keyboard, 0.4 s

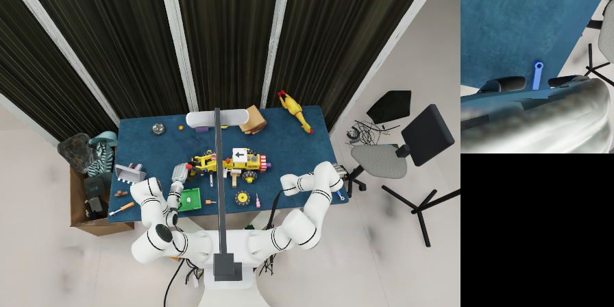R 505 1261 502, 25 96 7, 82 -25 51, 30, tips -6 90 124, -20 116 148, -18 82 83, -33 77 73, -53 77 67. L -178 1301 556, 72 63 31, -26 -16 95, 8, tips -6 99 128, 14 107 156, 19 77 104, 39 77 99, 54 76 80. Camera 1356, 0 89 45, 100 0 0

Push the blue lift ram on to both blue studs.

R> d14 f26 s7 i1 e4 j1 z7 L> x8
